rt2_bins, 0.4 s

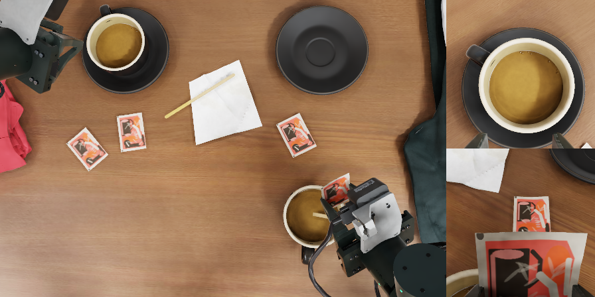R 251 -98 118, 67 41 -61, 50 -87 -4, 44. L 466 288 182, 47 -32 -82, -54 -84 2, 33. Camera 265 32 718, 10 7 -99, 1 -100 -6

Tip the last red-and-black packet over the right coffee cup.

0 159 114 119 113 174 97 177 128 128 128 128 128 128 160
